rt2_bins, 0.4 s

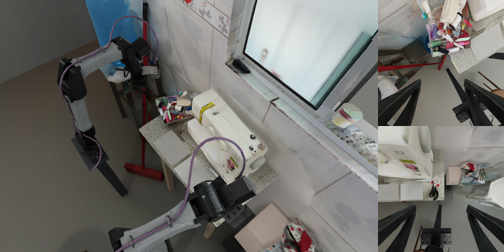R 276 -346 301, 46 1 -89, -2 -100 -2, 90. L 358 316 191, 16 -19 -97, -51 -85 8, 77. Camera 42 -423 1096, 32 41 -85, 78 -62 0

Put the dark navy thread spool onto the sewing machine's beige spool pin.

0 128 128 128 128 128 128 0 147 121 104 126 140 97 54
